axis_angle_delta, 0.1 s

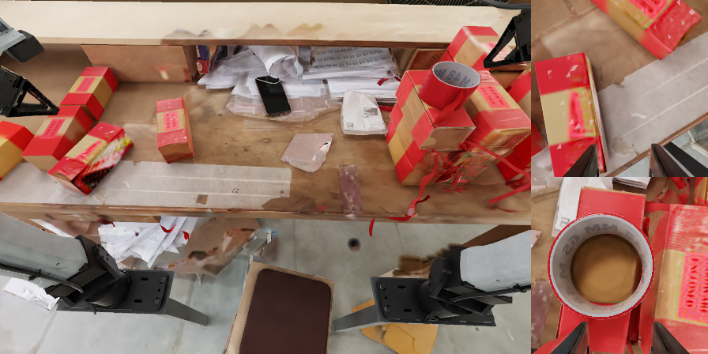R 323 -375 313, 50 9 -86, 17 -98 0, 35. L 268 420 251, 42 -26 -87, -50 -86 2, 30. Camera -82 1 553, 56 3 -83, 3 -100 -1

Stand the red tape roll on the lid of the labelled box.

right position: 0.0 0.2 0.4; rotation: 0.36 -0.93 0.02 1.9; gripper: 3.6
left position: 0.0 0.0 0.0; rotation: 0.31 -0.94 0.10 0.1; gripper: 3.0
